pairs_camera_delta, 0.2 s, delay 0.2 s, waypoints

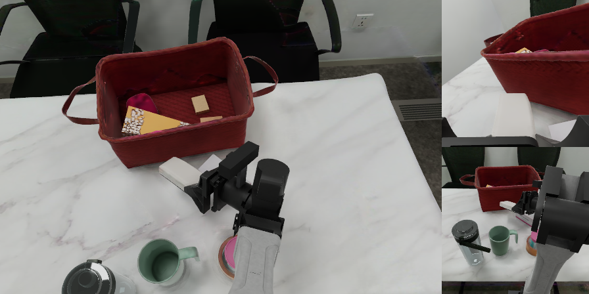R -55 85 695, -78 -39 49, 63 -45 64, 50. Camera 765, -1 -47 -88

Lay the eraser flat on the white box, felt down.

position x=+65 y=-8 z=+17 rotation rx=+17.0 ry=+2.7 rz=+0.2 grip=-40
